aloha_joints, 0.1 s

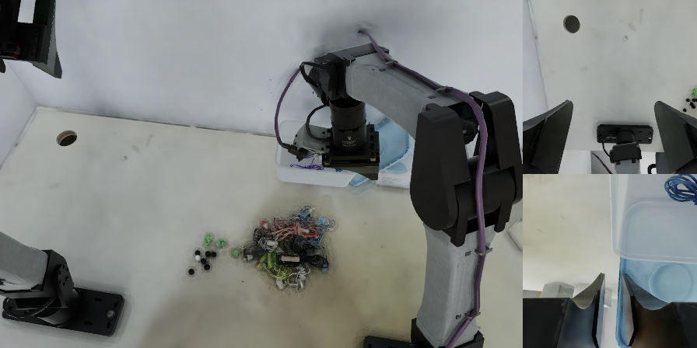R joints 28 119 95 -77 10 -62, 325 -204 85, -8 -23 -97, 100 0 -8, 18. L joints 12 86 110 -86 5 9, 280 359 313, 48 1 -88, 2 -100 0, 87. Camera -107 -58 715, 53 8 -85, 16 -99 0
[0.202, 1.495, 1.920, -1.501, 0.084, 0.165, 1.00, 0.490, 2.070, 1.663, -1.344, 0.170, -1.081, 0.21]

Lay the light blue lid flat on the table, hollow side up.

[0.202, 1.495, 1.920, -1.501, 0.084, 0.165, 1.00, 0.489, 2.020, 1.644, -1.294, 0.154, -1.094, 0.20]
